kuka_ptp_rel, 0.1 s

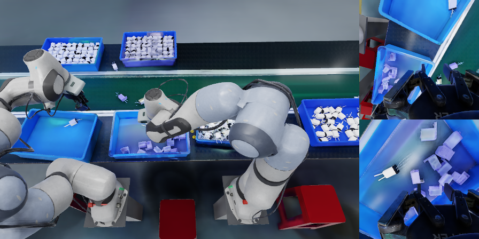R joints 60 8 -4 -135 3 144 -82, 286 81 110, -1 1 -100, -70 -71 0, 55. L joints -17 -38 31 -151 14 120 71, 364 425 277, 7 -9 -99, 93 37 3, 45. Camera -187 -21 1097, 49 0 -87, -2 -100 -1

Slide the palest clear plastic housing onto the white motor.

R: PTP_REL {A1 0.10, A2 1.46, A3 0.27, A4 0.90, A5 -0.35, A6 0.37, A7 -0.66}
R: GRIP(56.1)
L: PTP_REL {A1 -0.36, A2 0.60, A3 0.26, A4 0.19, A5 0.29, A6 -0.02, A7 1.17}
L: GRIP(44.6)
